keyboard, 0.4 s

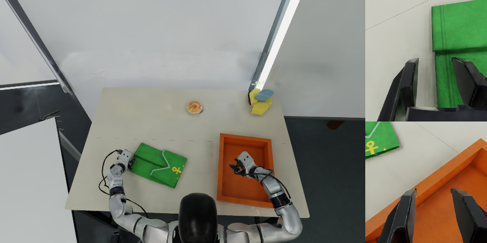R 239 950 393, -56 58 59, 73 1 68, 36. L -278 1085 482, 25 59 76, 88 18 -43, 35. Camera 1122, 0 84 55, 100 0 0

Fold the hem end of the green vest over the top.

L> f11 e1
